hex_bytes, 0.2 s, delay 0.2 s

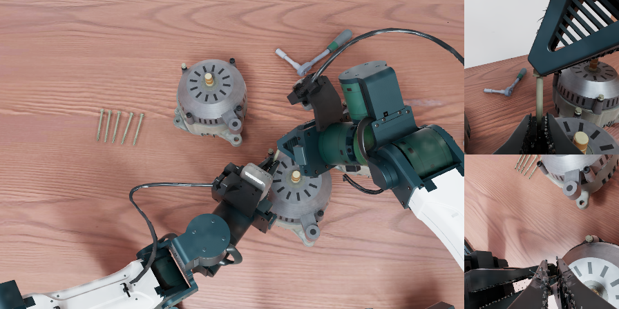R 34 683 271, -68 67 29, 71 50 50, 8. L 12 723 251, 57 12 81, 82 1 -58, 3. Camera 921, -6 93 35, 100 7 0

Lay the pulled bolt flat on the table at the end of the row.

80180E8037EE80280ACE38037FF8017FF7FD803FFF
